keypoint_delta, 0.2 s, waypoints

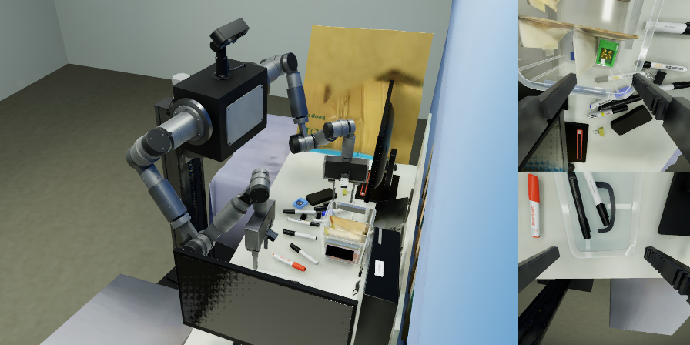R 6 1106 1143, 1 100 0, -34 0 -94, 91. L 318 1124 1468, 1 100 -1, -98 1 19, 61. Base. Camera 1285, 0 56 83, 100 0 0

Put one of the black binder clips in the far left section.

R500500500502500504499500496 L474489514496500498505499498 B500500500
